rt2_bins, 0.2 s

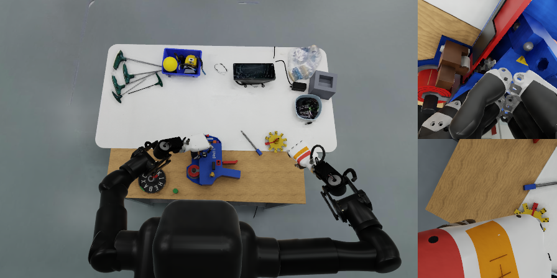R 344 -369 188, -11 18 -98, 86 51 0, 32, tips -41 125 185, -43 178 202, -46 125 145, -65 132 133, -87 137 128. L 386 2 62, -35 -33 -88, 56 -82 9, 30, tips 36 105 196, 39 170 208, 41 119 149, 61 124 139, 84 127 136. Camera 79 -25 1306, 29 1 -96, 4 -100 0

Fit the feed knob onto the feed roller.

0 128 128 128 128 128 128 152 128 128 128 128 128 128 128 128 128 128 128 128 128 128 128 129 129 129 128 127 128 162 128 128 128 128 128 128 128 128 128 128 128 128 128 128 128
